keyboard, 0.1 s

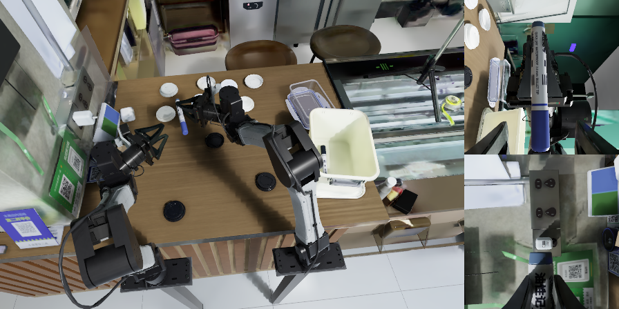R -184 670 634, -95 2 30, 1 100 -2, 16. L -231 666 522, 62 1 78, 0 -100 2, 47. Camera 902, -2 83 55, 100 3 0

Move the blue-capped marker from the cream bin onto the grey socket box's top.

R> x16 L> d7 w9 x1
